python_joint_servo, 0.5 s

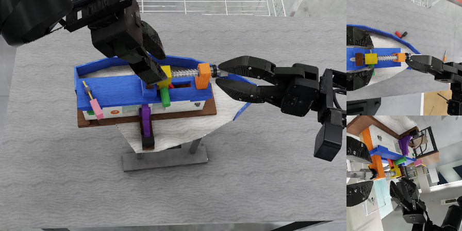R joints -46 -58 55 -67 22 -66 -3, 484 -158 290, 30 95 -8, 23 1 97, 35. L joints -91 26 -75 -95 52 67 -47, 485 -43 321, 2 -50 -87, -100 -4 0, 36. Camera 153 3 867, 40 -10 -91, -6 -99 8
right.servo_j([-0.799, -1.009, 0.961, -1.173, 0.377, -1.150, -0.051])
right.gripper.move(0.035)
left.servo_j([-1.591, 0.449, -1.318, -1.656, 0.901, 1.178, -0.828])
left.gripper.move(0.036)

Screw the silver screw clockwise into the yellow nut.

right.servo_j([-0.614, -0.887, 0.648, -1.247, 1.524, -0.792, -1.096])
